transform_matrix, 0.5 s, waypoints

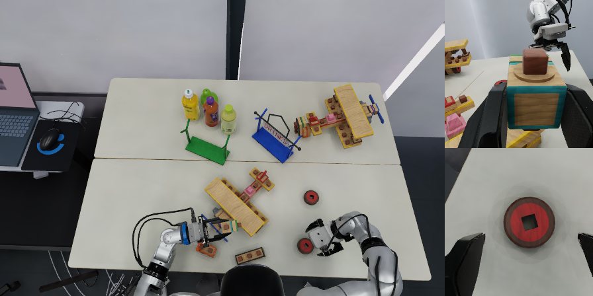R 193 -229 58, -19 47 -86, 92 38 0, 73. L 216 51 165, 17 -98 10, -97 -19 -16, 31. Camera 41 49 1048, 44 2 -90, 2 -100 -2
right matrix: -0.332 0.924 -0.192 0.193 0.797 0.383 0.466 -0.229 0.504 0.001 -0.864 0.058; gripper: 0.073
left matrix: -0.176 -0.969 0.173 0.216 0.071 -0.188 -0.980 0.051 0.982 -0.160 0.102 0.165; gripper: 0.031

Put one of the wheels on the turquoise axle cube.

right matrix: -0.330 0.925 -0.191 0.189 0.799 0.381 0.465 -0.215 0.503 0.000 -0.864 0.016; gripper: 0.074
left matrix: -0.176 -0.969 0.173 0.216 0.069 -0.187 -0.980 0.051 0.982 -0.161 0.100 0.165; gripper: 0.016
